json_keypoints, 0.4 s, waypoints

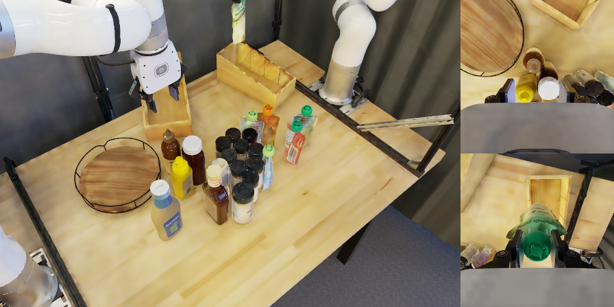R 264 -312 337, 1 0 -100, 18 -98 0, 30. L 86 79 276, 1 -3 -100, 0 -100 3, 54. Camera -526 371 890, 49 -40 -78, -63 -77 0
{"right": {"points": [262.2, -312.2, 456.9, 259.2, -287.6, 336.8, 268.3, -337.0, 337.0]}, "left": {"points": [85.9, 81.8, 396.0, 86.5, 41.7, 277.1, 86.4, 115.7, 275.1]}}

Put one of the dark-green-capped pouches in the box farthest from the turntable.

{"right": {"points": [303.0, -336.3, 397.5, 300.9, -320.1, 277.5, 306.7, -353.3, 277.6]}, "left": {"points": [85.8, 81.9, 338.0, 86.2, 43.6, 218.4, 86.1, 117.8, 217.6]}}
